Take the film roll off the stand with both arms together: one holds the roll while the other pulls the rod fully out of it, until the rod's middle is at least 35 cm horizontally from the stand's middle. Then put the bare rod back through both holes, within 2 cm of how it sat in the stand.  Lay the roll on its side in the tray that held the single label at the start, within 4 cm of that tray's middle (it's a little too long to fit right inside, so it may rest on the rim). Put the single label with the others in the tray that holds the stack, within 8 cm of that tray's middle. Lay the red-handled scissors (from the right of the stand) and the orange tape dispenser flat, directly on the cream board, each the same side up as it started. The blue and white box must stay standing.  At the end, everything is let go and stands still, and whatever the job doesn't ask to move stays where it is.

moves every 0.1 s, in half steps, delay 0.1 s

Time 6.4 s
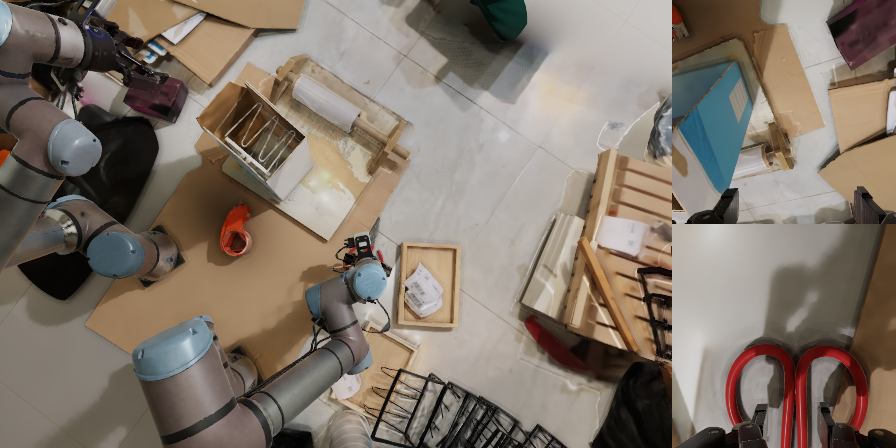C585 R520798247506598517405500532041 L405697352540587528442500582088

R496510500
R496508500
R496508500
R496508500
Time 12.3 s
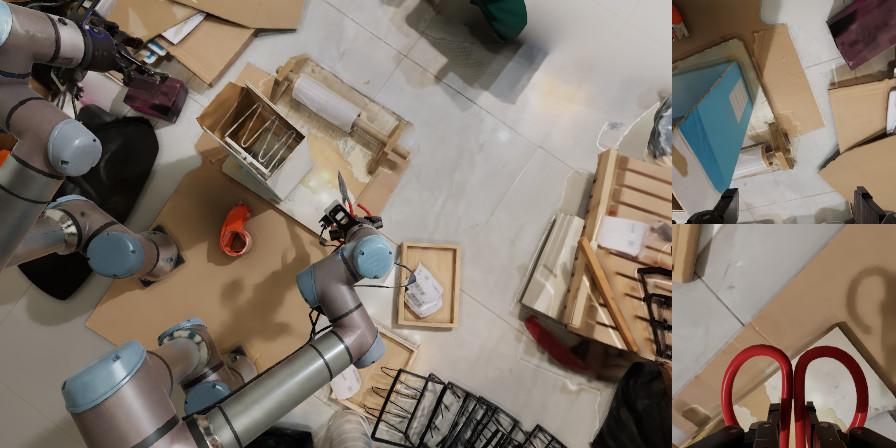C585 R507758274490594533403499475021 L405697352540587528442500582088

hold
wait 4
R504504506498496500490
R510510527496484498490
R519520559494464494490
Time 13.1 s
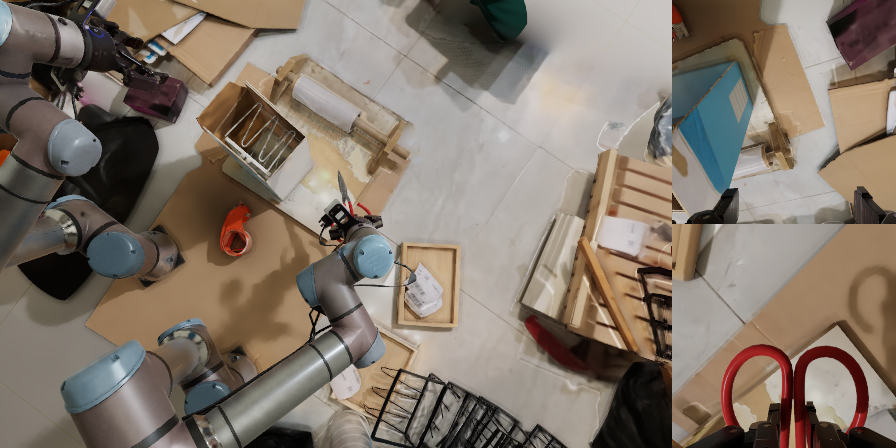C585 R507758274490594533403499474021 L405697352540587528442500582088

R527538594490444491490
R528556630489422487490
R525576662487406485490
R515598683485394485490
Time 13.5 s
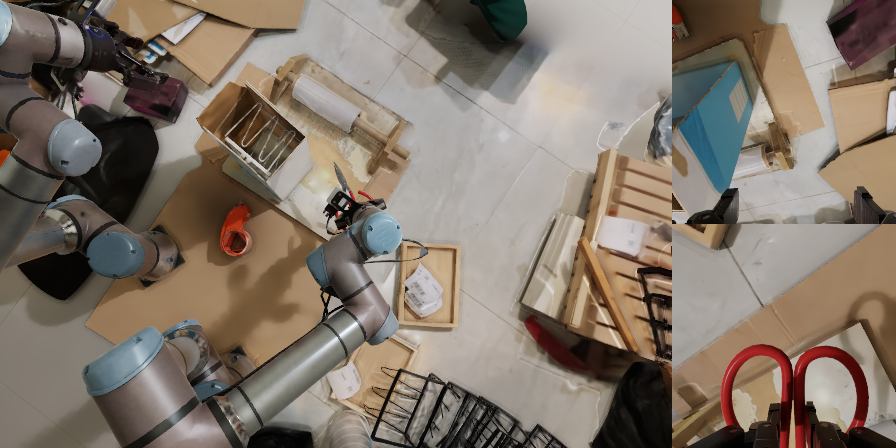C585 R510761284487595528411501455021 L405697352540587528442500582088

R501614694485388485490
R487626694485390487490
R473626679487396489490
R467616652488412491490
